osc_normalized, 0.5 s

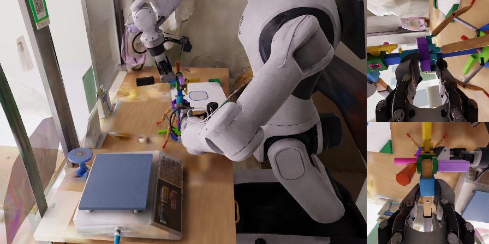R 376 -44 273, -31 -6 -95, -29 96 3, 24. L 326 -27 147, 28 -94 -19, -5 18 -98, 26. Camera 245 1013 825, 6 -81 -58, -100 -7 0

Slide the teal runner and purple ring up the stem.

[0.000, 0.000, 0.000, 0.000, 0.000, 0.000, 0.87, 0.001, 0.000, 0.116, 0.000, 0.000, 0.000, 0.81]
